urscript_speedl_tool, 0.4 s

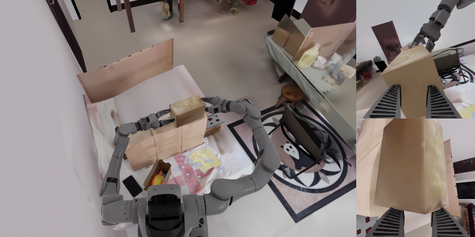R 155 1086 877, -59 59 55, -25 -78 57, 62. L -48 1093 789, 84 21 49, 40 35 -84, 59. Camera 1602, -1 82 57, 100 1 0

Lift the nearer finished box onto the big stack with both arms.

speedl(in_tool([-0.055, 0.003, -0.052, 0.00, 0.00, 0.00]), a=5) # right
rq_move(124) # right
speedl(in_tool([0.008, 0.016, -0.080, 0.30, -0.11, -0.08]), a=5) # left
rq_move(127) # left
